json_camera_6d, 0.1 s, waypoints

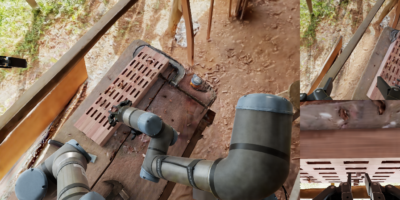R -173 47 956, -58 -12 81, -59 74 -31, 31. L -453 -119 676, 3 -9 100, 100 5 -2, 88. Camera 1004, 2 -37 -93
{"right": {"position": [-0.173, 0.047, 0.956], "rotation": [0.561, 0.656, 0.504, -0.590, 0.745, -0.312], "gripper": 0.031}, "left": {"position": [-0.453, -0.119, 0.676], "rotation": [0.043, -0.995, -0.087, 0.999, 0.045, -0.022], "gripper": 0.088}}

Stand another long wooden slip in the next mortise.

{"right": {"position": [-0.146, 0.028, 0.891], "rotation": [0.521, 0.803, 0.291, -0.700, 0.596, -0.393], "gripper": 0.031}, "left": {"position": [-0.453, -0.119, 0.676], "rotation": [0.043, -0.995, -0.087, 0.999, 0.045, -0.022], "gripper": 0.088}}
